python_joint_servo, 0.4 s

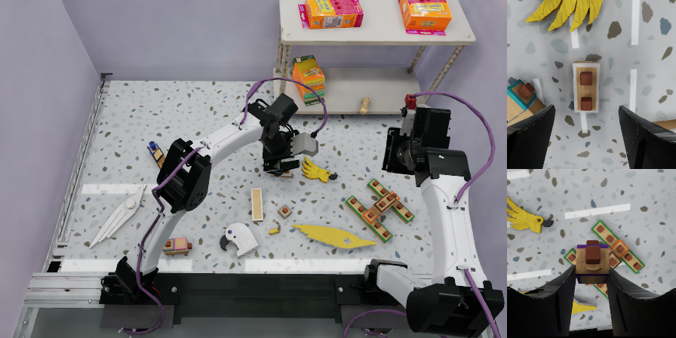R joints -5 63 66 -53 1 1, 271 -336 220, 64 -9 -76, -13 -99 1, 31. L joints -42 137 121 -57 20 49, 359 -66 55, -3 -45 -89, -100 7 0, 69. Camera -170 15 961, 49 0 -87, 0 -100 1
right.servo_j([-0.087, 1.098, 1.154, -0.918, 0.021, 0.018])
right.gripper.move(0.031)
left.servo_j([-0.736, 2.391, 2.112, -0.991, 0.355, 0.847])
left.gripper.move(0.069)

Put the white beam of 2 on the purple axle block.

right.servo_j([-0.087, 1.099, 1.154, -0.920, 0.021, 0.018])
right.gripper.move(0.000)
left.servo_j([-0.743, 2.412, 2.119, -0.938, 0.398, 0.838])
left.gripper.move(0.070)
